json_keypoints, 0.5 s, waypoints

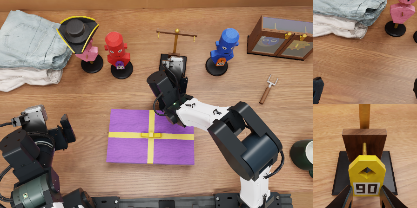R 441 -34 70, 84 -13 -52, -16 -99 -1, 27. L 233 321 201, 80 16 -58, 20 -98 1, 91. Camera 34 33 899, 33 -1 -94, -2 -100 0
{"right": {"points": [340.0, -18.8, 132.0, 444.9, -11.1, 69.7, 437.6, -57.7, 69.4]}, "left": {"points": [136.5, 302.7, 270.6, 243.8, 266.9, 202.0, 221.7, 375.9, 200.8]}}

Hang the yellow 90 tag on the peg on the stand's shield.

{"right": {"points": [346.6, -18.0, 134.0, 452.1, -13.0, 73.4, 445.4, -54.0, 72.5]}, "left": {"points": [136.4, 302.6, 270.4, 243.8, 266.7, 201.9, 221.8, 375.7, 200.7]}}
